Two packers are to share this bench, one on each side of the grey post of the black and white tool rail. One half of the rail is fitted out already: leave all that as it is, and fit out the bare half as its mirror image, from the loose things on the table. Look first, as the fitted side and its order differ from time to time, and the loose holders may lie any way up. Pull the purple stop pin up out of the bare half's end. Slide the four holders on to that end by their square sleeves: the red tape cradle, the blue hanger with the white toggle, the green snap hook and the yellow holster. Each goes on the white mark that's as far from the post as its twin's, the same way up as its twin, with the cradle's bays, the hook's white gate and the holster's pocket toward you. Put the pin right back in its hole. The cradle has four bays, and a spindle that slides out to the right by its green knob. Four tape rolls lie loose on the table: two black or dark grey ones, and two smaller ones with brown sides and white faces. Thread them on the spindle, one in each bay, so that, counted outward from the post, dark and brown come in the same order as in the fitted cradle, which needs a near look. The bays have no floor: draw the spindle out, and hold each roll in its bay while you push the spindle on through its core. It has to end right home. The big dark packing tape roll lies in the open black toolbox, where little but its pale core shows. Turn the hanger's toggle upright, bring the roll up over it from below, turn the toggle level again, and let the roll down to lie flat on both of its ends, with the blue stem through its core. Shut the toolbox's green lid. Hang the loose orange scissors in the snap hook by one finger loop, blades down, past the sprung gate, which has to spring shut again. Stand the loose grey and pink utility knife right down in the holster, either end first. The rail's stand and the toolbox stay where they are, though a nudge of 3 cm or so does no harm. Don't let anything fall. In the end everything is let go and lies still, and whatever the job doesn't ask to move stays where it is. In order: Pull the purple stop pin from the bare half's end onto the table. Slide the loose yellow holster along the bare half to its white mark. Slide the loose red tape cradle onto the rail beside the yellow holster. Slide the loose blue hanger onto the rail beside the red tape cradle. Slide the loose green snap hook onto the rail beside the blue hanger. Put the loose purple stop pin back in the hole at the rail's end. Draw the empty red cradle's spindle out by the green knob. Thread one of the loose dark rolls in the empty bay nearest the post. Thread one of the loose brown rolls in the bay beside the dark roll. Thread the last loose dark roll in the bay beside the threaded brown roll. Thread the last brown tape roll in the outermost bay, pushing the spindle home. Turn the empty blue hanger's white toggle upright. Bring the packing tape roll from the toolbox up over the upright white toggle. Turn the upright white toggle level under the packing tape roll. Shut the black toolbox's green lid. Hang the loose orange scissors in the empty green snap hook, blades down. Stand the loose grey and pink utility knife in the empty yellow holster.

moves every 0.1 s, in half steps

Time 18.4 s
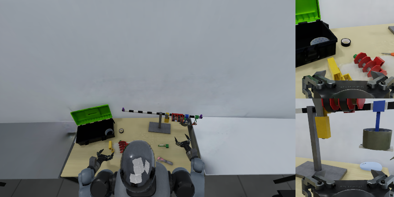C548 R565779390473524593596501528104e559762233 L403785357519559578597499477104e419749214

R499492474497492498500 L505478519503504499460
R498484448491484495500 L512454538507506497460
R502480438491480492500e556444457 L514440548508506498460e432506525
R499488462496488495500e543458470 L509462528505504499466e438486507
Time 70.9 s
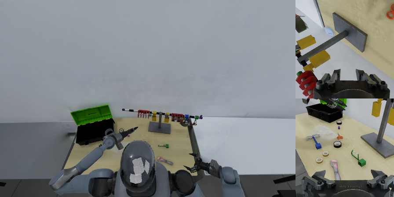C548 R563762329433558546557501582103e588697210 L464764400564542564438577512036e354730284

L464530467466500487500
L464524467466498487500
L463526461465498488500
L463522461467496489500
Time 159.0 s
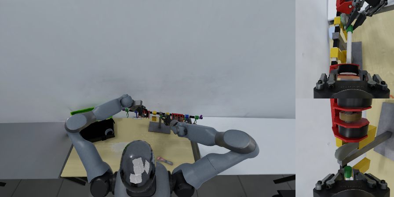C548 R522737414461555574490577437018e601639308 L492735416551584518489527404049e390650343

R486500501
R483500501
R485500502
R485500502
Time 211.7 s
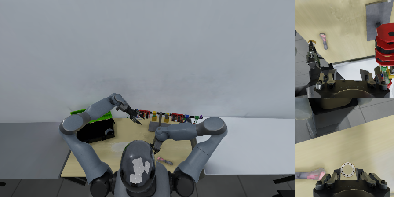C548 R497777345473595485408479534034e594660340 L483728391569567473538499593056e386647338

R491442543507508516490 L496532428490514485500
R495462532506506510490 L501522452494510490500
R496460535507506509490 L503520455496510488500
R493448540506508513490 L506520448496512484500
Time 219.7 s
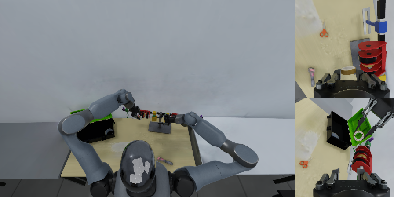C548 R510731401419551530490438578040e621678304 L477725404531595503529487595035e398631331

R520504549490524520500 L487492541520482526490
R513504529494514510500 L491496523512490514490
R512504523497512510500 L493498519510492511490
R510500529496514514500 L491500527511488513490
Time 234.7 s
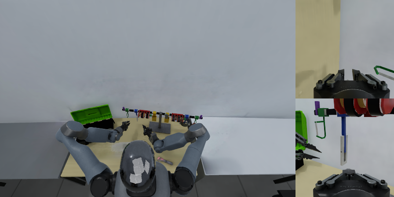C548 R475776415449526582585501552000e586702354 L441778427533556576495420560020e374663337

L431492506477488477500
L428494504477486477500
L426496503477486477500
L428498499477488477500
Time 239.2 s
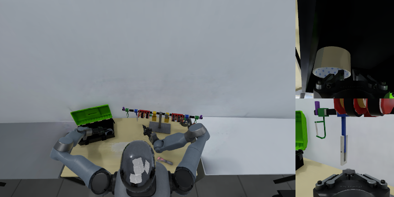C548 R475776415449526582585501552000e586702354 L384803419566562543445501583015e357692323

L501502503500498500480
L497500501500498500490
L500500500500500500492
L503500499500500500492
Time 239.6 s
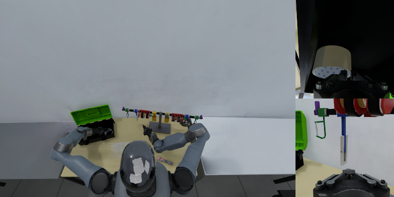C548 R475776415449526582585501552000e586702354 L384803419566562544444501583008e356692322

L503500499500500500492
L501476503
L498452503
L499436509
L502438508
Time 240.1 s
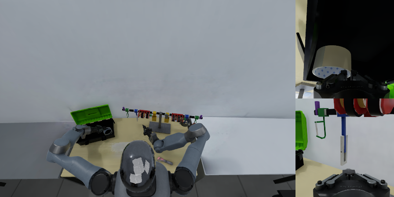C548 R475776415449526582585501552000e586702354 L383794419565562543444501583009e355688319

L503438507
L502438508
L502438508
L503438507
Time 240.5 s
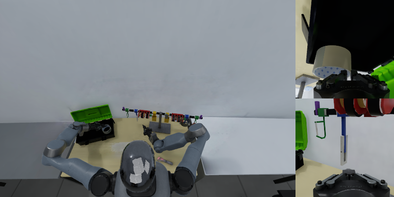C548 R475776415449526582585501552000e586702354 L382784420565562543444502583009e353684314

L502462504
L505486503
hold
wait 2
L532494501498504496492
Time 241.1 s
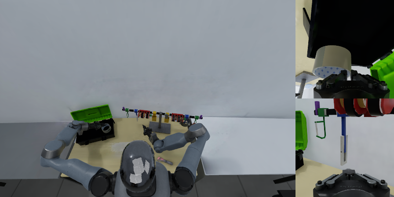C548 R475776415449526582585501552000e586702354 L383779420566562543444502583009e353682313

L561490504496506491492
L577486504496508488492
L547496500497504493492
L546496497494504494492
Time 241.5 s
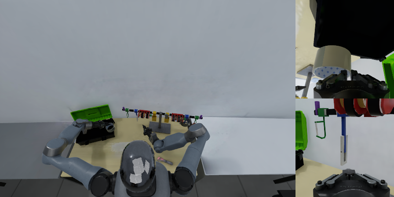C548 R475776415449526582585501552000e586702354 L395777421571559539447508584009e354682316

L562492497493504491492
L578488498493506489492
L547494495494502494492
L545496494494502494492
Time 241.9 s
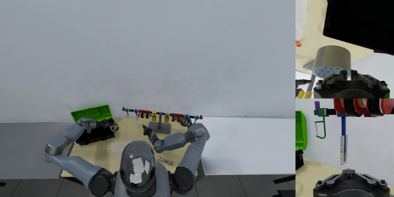C548 R475776415449526582585501552000e586702354 L406776420575556535449515585009e355681318

L561490495493500491492
L577490492492502490492
L551492493495502492492
L547494495494498494492
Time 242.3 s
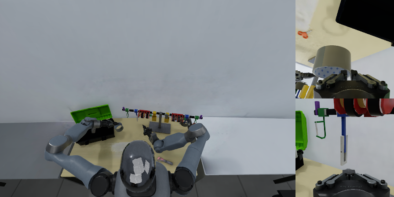C548 R475776415449526582585501552000e586702354 L418774419578554532450522584009e356680320

L561498492488494493492
L578492486486496492492
L551492493493500496492
L549504496491494499492
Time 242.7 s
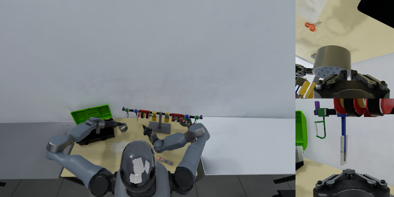C548 R475776415449526582585501552000e586702354 L429775418578554531447530579008e357679321

L558514500483482501492
L563508491486488501492
L546518502489486507492
L529536517485476514492
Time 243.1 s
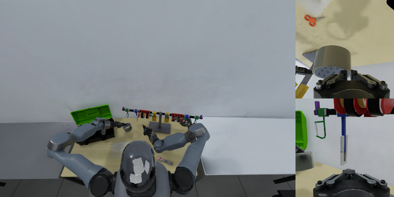C548 R475776415449526582585501552000e586702354 L437780420570561536435536567008e359678324

L520540521487476518492
L508542526492478521492
L494544529496478523492
L489544531499478525492
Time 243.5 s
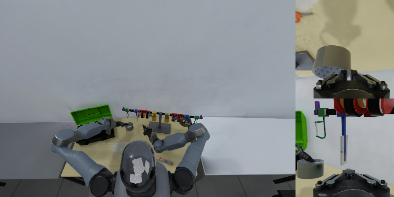C548 R475776415449526582585501552000e586702354 L436789426551574544418526552009e363676330

L487538534501476526492
L488534535502476524492
L497526536507476520492
L502520536512474519492
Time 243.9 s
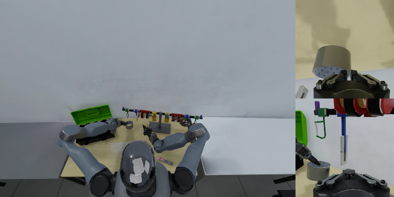C548 R475776415449526582585501552000e586702354 L432795435528579555406509534009e370676338

L520512528514472515492
L537506524515472509492
L553500513517476503492
L554498504513478501492
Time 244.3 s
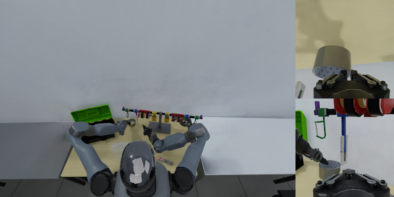C548 R475776415449526582585501552000e586702354 L437795440511573568401499516009e377679346

L547500500510484499492
L538496499508488498492
L526496495507490497492
L529494494507494497492
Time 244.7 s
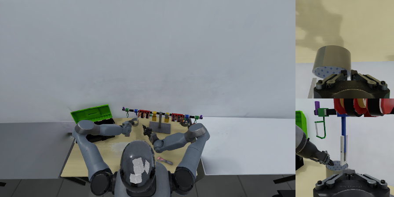C548 R475776415449526582585501552000e586702354 L445794440504568573400500505009e383682352

L520498493505494499492
L519498495505494499492
L515498498504496498492
L515498498503496499492
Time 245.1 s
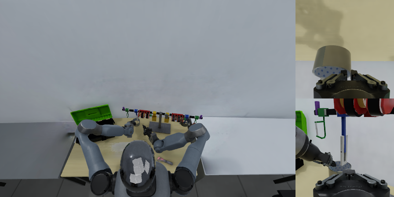C548 R475776415449526582585501552000e586702354 L448793440501565576400500501008e386684354

L513498498503496499492
L516498496504496498492
L508498498
L508500498
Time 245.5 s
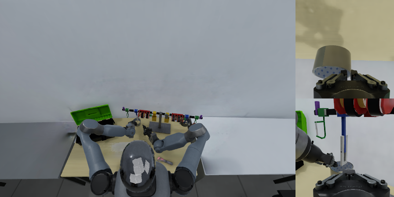C548 R475776415449526582585501552000e586702354 L450793439500564577400501499008e388685355

hold
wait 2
L503494499
L503488499498500499492
L503464499499500495492
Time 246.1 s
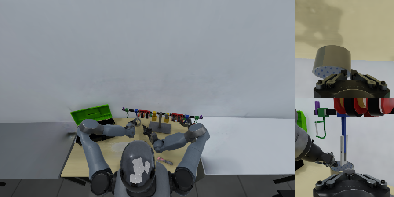C548 R475776415449526582585501552000e586702354 L450791439500565576400502499008e387683354

L502442501502500492492
L504436498504500493492
L506440494501500494492
L505438496501498494492
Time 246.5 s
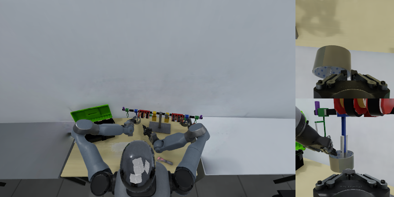C548 R475776415449526582585501552000e586702354 L450781438503564577400506498008e383679351

L504436498503498495492
L505438496503498495492
L504438498502498492492
L504438498502500492492
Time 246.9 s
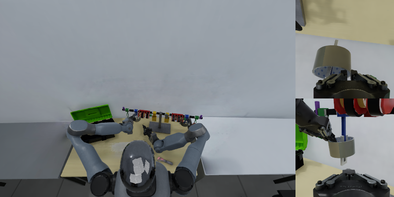C548 R475776415449526582585501552000e586702354 L451767438504562578401512496008e379673346

L504436498503500495492
L505436496503500495492
L505436496504498493492
L501462498
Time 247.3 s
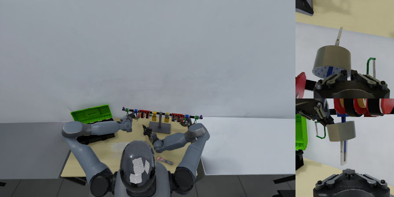C548 R475776415449526582585501552000e585702354 L451755437506560580401516495008e375669342

L503486499
hold
hold
R487512522505500503500
R472524546510500506500
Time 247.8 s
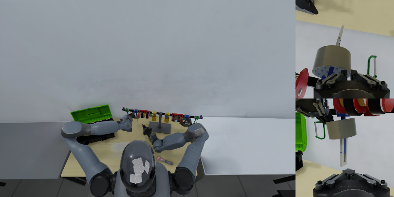C548 R474777417449525582585501552000e584703355 L452754437506560580401516495008e375669341

R477524538509500505500
R478522541509500505500
R469526549512500507500
R478520541510500503500
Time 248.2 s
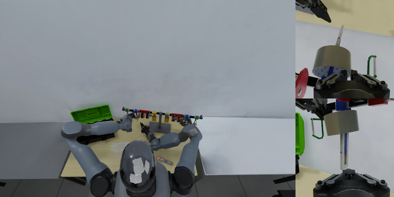C548 R468782427448515584585501553000e576712358 L452754437506560580401516495008e375669341

R487514530
R483504529
R477504531
R480506530
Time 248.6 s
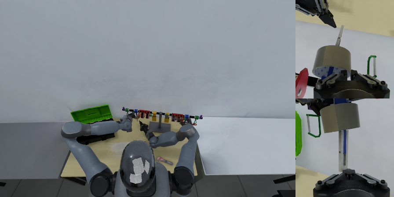C548 R465784433448515584585501553000e572714359 L452754437506560580401516495008e375669341

R474504520
R467500508
R464498502
R467496504
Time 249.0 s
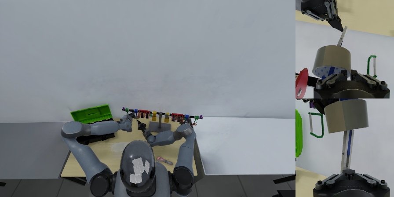C548 R459784435448515584585501552000e567715361 L452754437506560580401516495008e375669341

R468490502e472494511
R468484502e472492511
R468478502
R472476504
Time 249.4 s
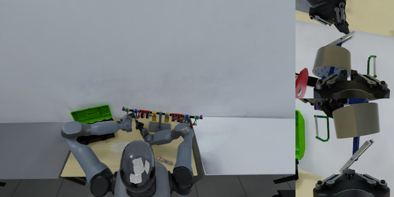C548 R454782435448515584585500552000e563714363 L452754437506560580401516495008e375669341

R473472502
R476468502
R482474499
R490480497
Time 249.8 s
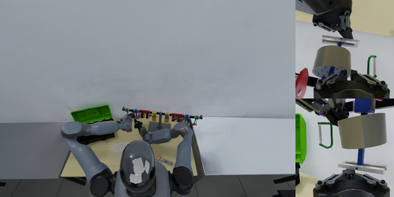C548 R451778436449516584585500552000e561712364 L452754437506560580401516495008e375669341

R492480498
R491476499
R493496500
R493512503
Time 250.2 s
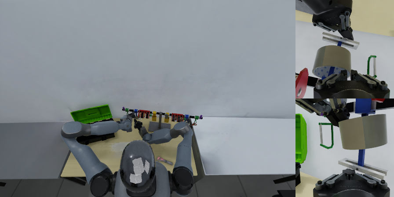C548 R451778436448515584585500552000e562712364 L452754437506560580401516495008e375669341

R502510489
R512506472
R519500460
R518496457
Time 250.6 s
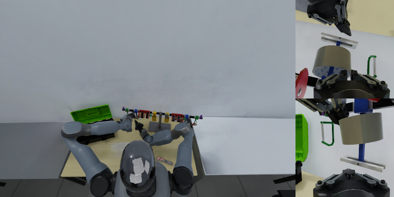C548 R454778431448514584585500552000e564712363 L452754437506560580401516495008e375669341

R510496471
R508496475
R512494477
R511498474
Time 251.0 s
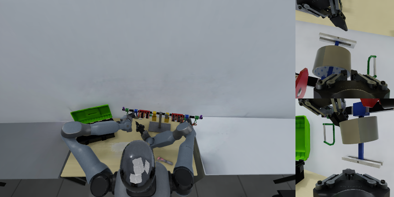C548 R457778426448515584585500552000e567711362 L452754437506560580401516495008e375669341

R506496478
R506498482
R506496485
R508498484
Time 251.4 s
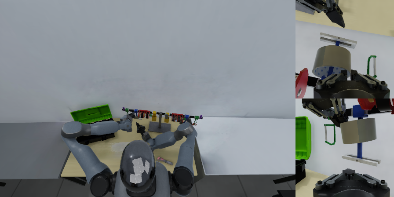C548 R458777423448515584585500552000e568711362 L452754437506560580401516495008e375669341

R505498484
R504498486
R502498489
R500498496
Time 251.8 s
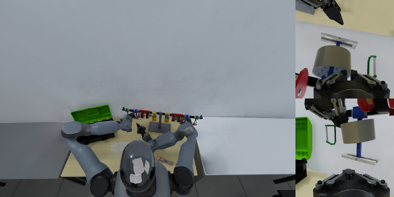C548 R459777421448515584585500552000e569710361 L452754437506560580401516495008e375669341

hold
hold
hold
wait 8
L503518507498508508492
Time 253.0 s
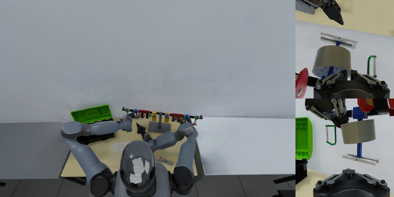C548 R459777421448515584585501553000e569710361 L452755437506560579401515496008e375668341

L506530510495514516492
L501522510497510510492
L501518510498508508492
L501522510497508510492
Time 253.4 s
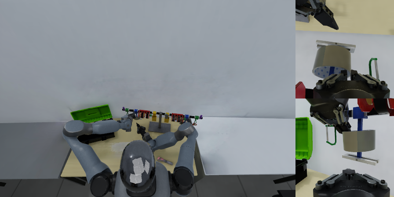C548 R459777421448515584585501553000e569710361 L453759439508563577400507504008e377668343

L504522509498508508492
L502516508499506506492
L501514505499504506492
L501512503
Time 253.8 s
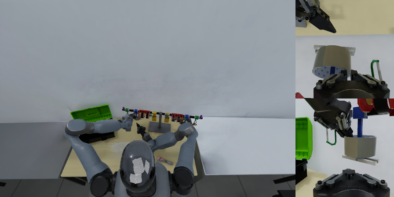C548 R459777421448515584585501553000e569710361 L453762440508564576400502508008e379668345

L499514502
L500510500
L502508501
L502510501
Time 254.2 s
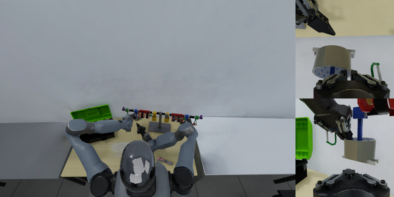C548 R459777421448515584585501553000e569710361 L453764440508564576400502508008e380669345

L502510501
L501504503500500500514
L502502501500500500509
L502502501500500500506
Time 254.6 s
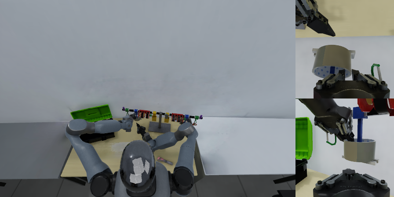C548 R459777421448515584585501553000e569710361 L453764440507564576400502508016e380669346

hold
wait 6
L499488483
L496474467
L499464460
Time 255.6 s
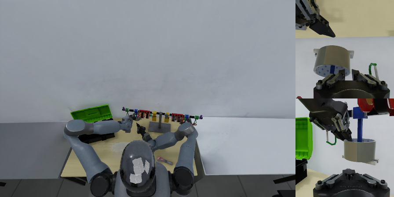C548 R459777421448515584585501553000e569710361 L452761436507564576400502507017e378667343

L500464458
L485468451497494493539
L467474446496484488539
L460474446497480486528
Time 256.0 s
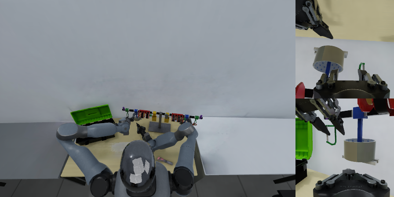C548 R459777421448515584585501553000e569710361 L447756426504566575400508499050e371666336

L462476447497480486509
L457474451498480487500
L457476456498480487500
L453476458497480486500
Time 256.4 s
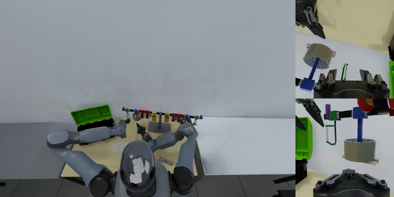C548 R459777421448515584585501553000e569710361 L436752417498567574403517482055e363667325

L449476460497480486500
L452476467498480487500
L450478470499480486500
L442476472499478486500
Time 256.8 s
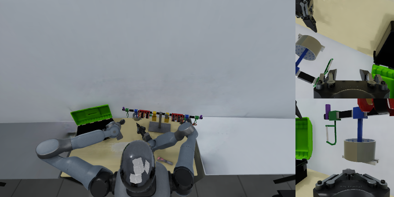C548 R459777421448515584585501553000e569710361 L425748410494569572409526467055e355671313

L447480475498480487500
L448480481499480486500
L440478483499476486500
L447480487500480488500
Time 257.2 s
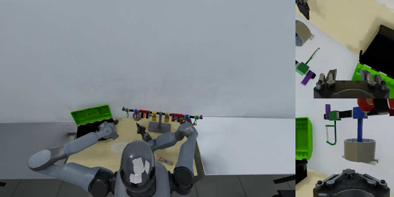C548 R459777421448515584585501553000e569710361 L413744405489571569419534452055e350677301

L446480493499480486500
L436482494499476483500
L443482498501480487500
L443484501499480486500
